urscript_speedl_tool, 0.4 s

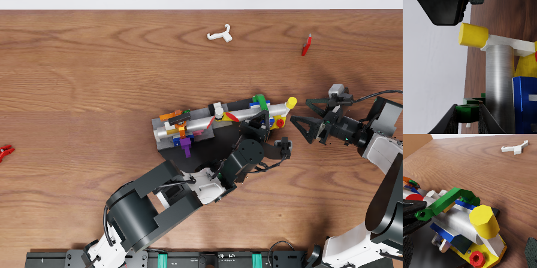R 262 796 333, -79 29 54, 61 41 68, 90. L 165 802 322, 47 22 85, 7 95 -29, 17. Camera 908, 0 95 32, 100 0 0

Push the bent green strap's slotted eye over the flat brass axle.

speedl(in_tool([0.000, 0.000, 0.000, 0.00, 0.00, 0.00]), a=5) # right
rq_move(10) # right
speedl(in_tool([0.001, 0.014, -0.002, 0.13, -0.01, 0.10]), a=5) # left
rq_move(255) # left
